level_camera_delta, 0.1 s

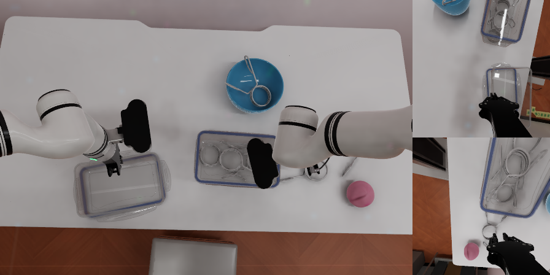R 278 781 153, 40 92 6, -17 1 98, 24. L -185 778 145, 0 100 1, 16 1 -99, 2. Camera 846, 3 97 25, 100 -3 0

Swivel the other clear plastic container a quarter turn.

R500500500500500500501 L539500492499518499498
